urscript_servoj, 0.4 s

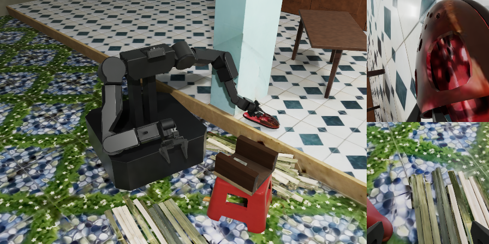R joints -34 16 64 -105 10 -71 84, 569 -84 403, 82 -11 -57, -13 -99 0, 82. L joints -30 -65 -24 70 27 38 -22, 265 733 216, 37 78 -50, -8 -51 -86, 11. Torso joints 328. Base. Camera 1602 -650 1412, -71 41 -56, 50 87 0
servoj([-0.5923, 0.2707, 1.1244, -1.8354, 0.1736, -1.2326, 1.4732]) # right
rq_move(45) # right
servoj([-0.5281, -1.1276, -0.4135, 1.2192, 0.4762, 0.6622, -0.3903]) # left
rq_move(228) # left
set_torso([0.328])
set_base([0.000, 0.000, 0.0000])

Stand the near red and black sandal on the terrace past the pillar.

rq_move(42) # right
servoj([-0.4567, -1.1007, -0.3866, 0.9551, 0.5452, 0.4968, -0.2234]) # left
rq_move(255) # left
set_base([0.000, 0.000, 0.0003])
